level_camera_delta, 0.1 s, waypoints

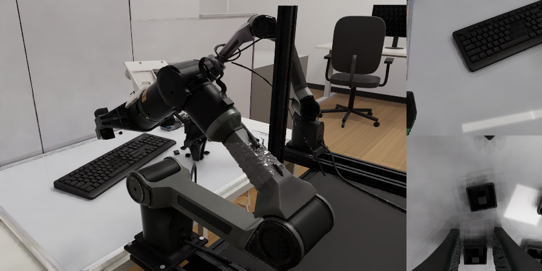R -20 458 1001, 2 100 1, 37 -1 93, 24. L -153 227 631, -56 55 62, 76 5 64, 100. Camera 480, 0 36 93, 100 0 0

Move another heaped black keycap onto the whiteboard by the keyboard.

R500470500505488517499 L500500500500500500500
